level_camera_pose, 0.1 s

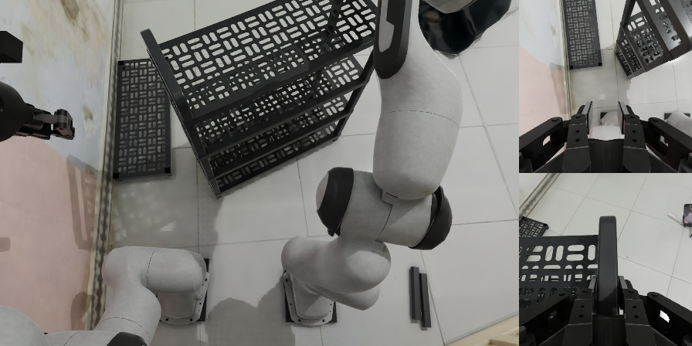R 269 543 680, -29 81 51, 89 3 46, 22. L -316 443 232, 0 96 28, 100 0 0, 30. Camera 1190, 1 94 35, 100 -1 0
R567636420471581551589503546022 L421611308500596528600500500030

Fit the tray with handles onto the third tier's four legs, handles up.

R567638420471581551589503546000
